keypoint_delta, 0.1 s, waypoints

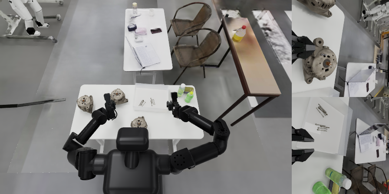R 232 1217 633, -11 71 70, 99 0 16, 18. L -275 1247 656, -17 61 77, 98 0 22, 0. Camera 1430, 2 87 49, 100 -3 0

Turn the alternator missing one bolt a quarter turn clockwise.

R500500500496500499505500501 L500502500499500499499500499
